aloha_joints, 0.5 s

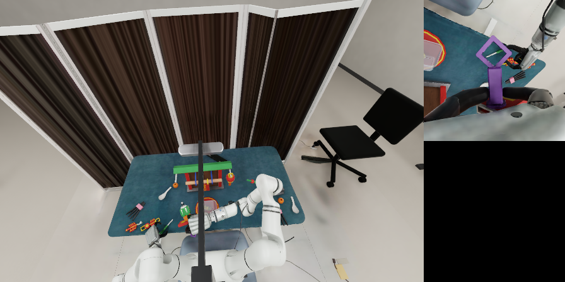R joints 85 -66 -3 -115 -109 59 -41, 180 106 318, 22 49 -84, -52 79 32, 15, tips 3 106 104, -9 120 135, -14 82 80, -29 82 69, -48 84 66. L joints 9 -105 -6 -91 71 91 18, 253 324 61, 57 -52 -64, 73 67 11, 60, tips -2 86 123, 13 136 140, 14 82 76, 29 81 63, 47 85 58. Camera -106 -20 1255, 69 -2 -73, -7 -100 -4
[0.152, -1.829, -0.109, -1.595, 1.231, 1.583, 0.318, 0.63, -0.002, 0.086, 0.123, 0.013, 0.136, 0.140, 0.014, 0.082, 0.076, 0.029, 0.081, 0.063, 0.047, 0.085, 0.058, 1.488, -1.160, -0.048, -2.003, -1.901, 1.036, -0.716, 0.16, 0.003, 0.106, 0.104, -0.009, 0.120, 0.135, -0.014, 0.082, 0.080, -0.029, 0.082, 0.069, -0.048, 0.084, 0.066]

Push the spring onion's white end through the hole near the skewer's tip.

[0.152, -1.843, -0.164, -1.615, 1.137, 1.551, 0.321, 0.69, -0.002, 0.086, 0.123, 0.013, 0.136, 0.140, 0.014, 0.082, 0.076, 0.029, 0.081, 0.063, 0.047, 0.085, 0.058, 1.488, -1.160, -0.048, -2.003, -1.901, 1.036, -0.716, 0.00, 0.002, 0.106, 0.105, -0.009, 0.120, 0.135, -0.014, 0.082, 0.080, -0.029, 0.082, 0.069, -0.048, 0.084, 0.066]
